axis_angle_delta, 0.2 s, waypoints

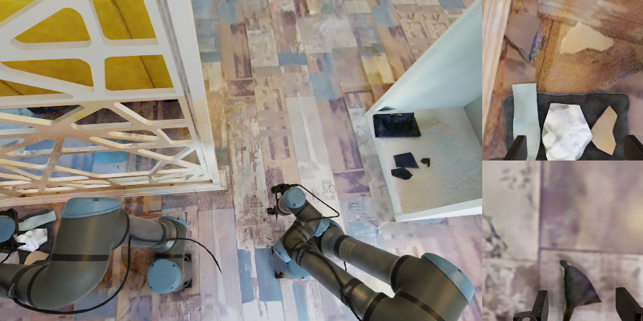R 220 -238 14, 0 0 -100, 11 -99 0, 62. L 200 800 183, 0 0 -100, -96 -27 0, 87. Camera 60 3 1210, 34 -7 -94, -9 -100 4

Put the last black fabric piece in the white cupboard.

right position: 0.0 0.0 0.0; gripper: 1.9
left position: 0.0 0.0 0.0; rotation: -0.47 -0.18 0.86 0.1; gripper: 8.8
